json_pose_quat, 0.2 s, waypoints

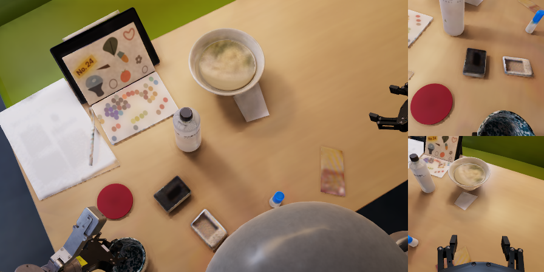R 259 -438 285, 76 29 -58, 37 -93 3, 69. L 312 183 75, 12 -61 -78, -93 -34 12, 8. Camera 115 65 1114, 30 -17 -94, -49 -87 0
{"right": {"position": [0.259, -0.438, 0.285], "rotation": [0.074, -0.872, -0.175, -0.452], "gripper": 0.069}, "left": {"position": [0.312, 0.183, 0.075], "rotation": [0.232, 0.785, -0.525, 0.234], "gripper": 0.008}}

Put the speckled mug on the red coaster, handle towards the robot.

{"left": {"position": [0.312, 0.184, 0.076], "gripper": 0.000}}
